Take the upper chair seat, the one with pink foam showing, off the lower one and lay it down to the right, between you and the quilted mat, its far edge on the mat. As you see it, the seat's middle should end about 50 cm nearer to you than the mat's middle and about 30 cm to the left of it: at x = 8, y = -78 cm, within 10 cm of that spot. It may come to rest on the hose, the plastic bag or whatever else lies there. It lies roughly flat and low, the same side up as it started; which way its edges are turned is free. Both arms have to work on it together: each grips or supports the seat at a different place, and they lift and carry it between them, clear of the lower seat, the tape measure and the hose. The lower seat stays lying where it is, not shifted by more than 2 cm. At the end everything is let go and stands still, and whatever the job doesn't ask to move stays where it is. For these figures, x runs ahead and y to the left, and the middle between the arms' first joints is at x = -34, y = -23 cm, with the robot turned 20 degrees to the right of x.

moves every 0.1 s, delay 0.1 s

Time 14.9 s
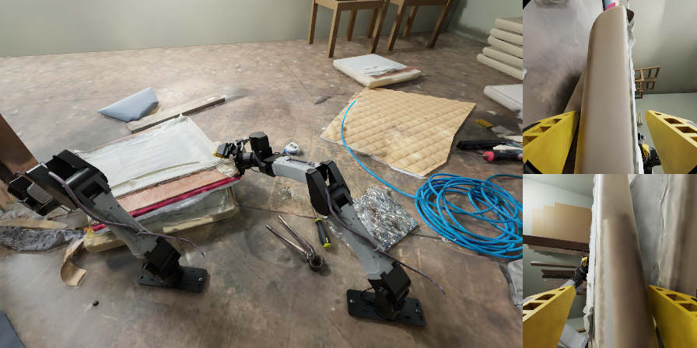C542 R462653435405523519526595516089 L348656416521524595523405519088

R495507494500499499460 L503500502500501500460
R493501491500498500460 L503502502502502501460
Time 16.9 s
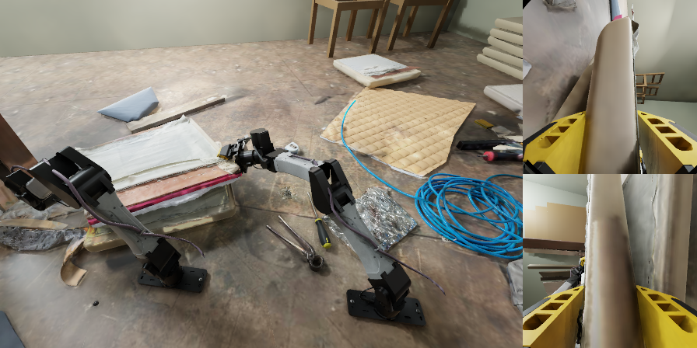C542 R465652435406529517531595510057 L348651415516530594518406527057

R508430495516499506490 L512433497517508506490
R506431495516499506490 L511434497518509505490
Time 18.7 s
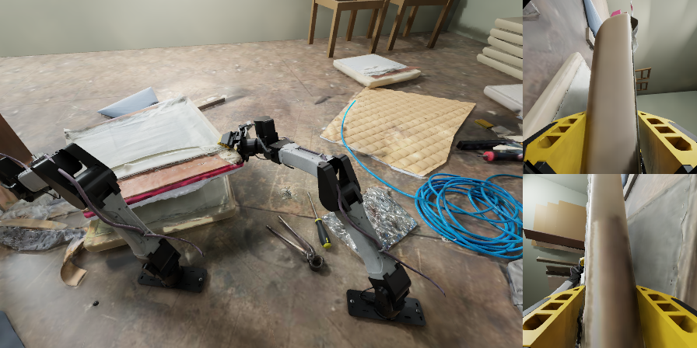C542 R467636434405523520527594523057 L350634414520518596523404513056

R499495498 L502503502
R499494498 L502503502
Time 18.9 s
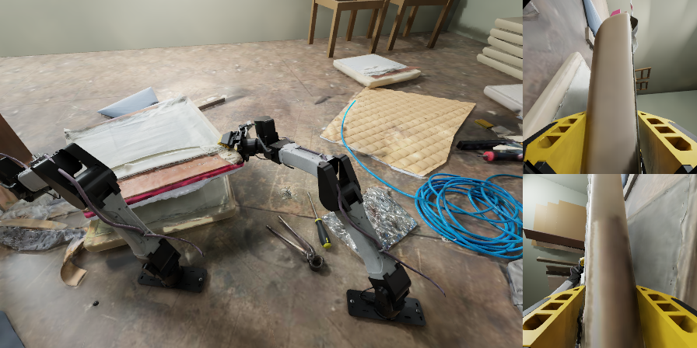C542 R467636434405523520527594523057 L350633414520518596524404513056

R499495498 L502503502
R499495498 L502503502
R499495498 L502503502
R499495498 L502503502
R498495498 L502503502
R499495498 L502503502
R504495498 L507503504
R509495498 L512503506501503499490
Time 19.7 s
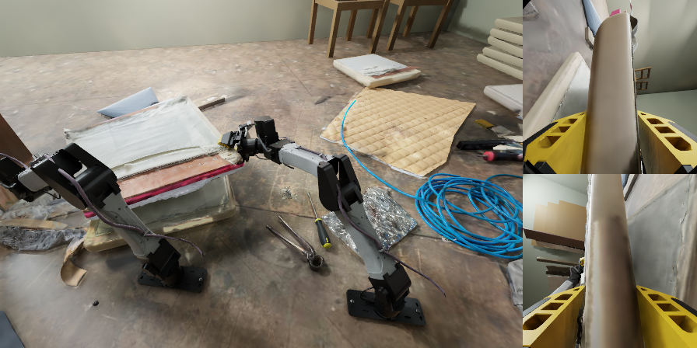C542 R467636434405522521527593524057 L350633414520517596525404512056

R520495496499502500490 L523505509500504499490
R530496495498503500490 L533507511499504498490
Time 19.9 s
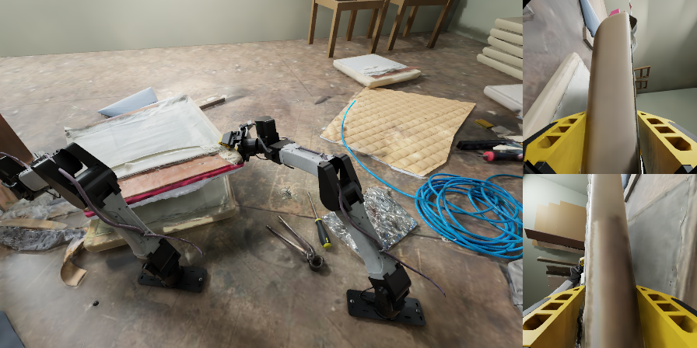C542 R470636434405522523528593524057 L353634416523516596525404510056

R542497494497503501490 L545505514498504498490
R550495494497504502490 L552499516498504498490
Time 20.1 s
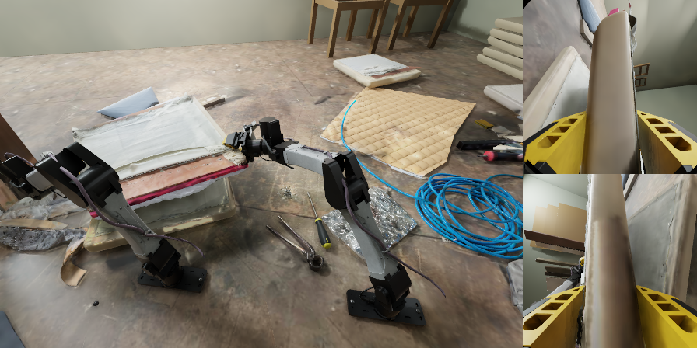C542 R475637434406523525529593523057 L357635418526516595525404509056

R559492493497505502490 L562496518498505498490
R565491492497505502490 L567497519497505498490
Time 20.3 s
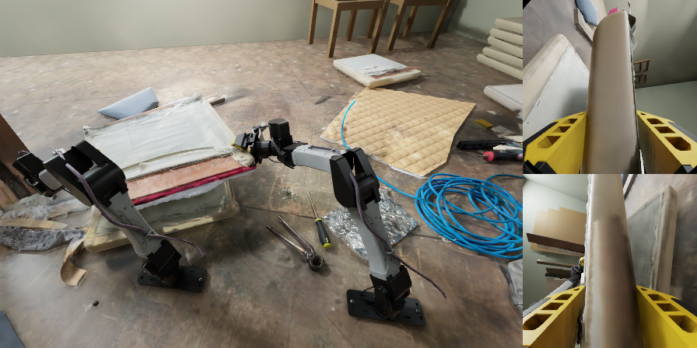C542 R484636433407523528530593523057 L366634422530515594527404507056

R567494491496506502490 L570500519496505497490
R566497490495506502490 L570503520496504497490
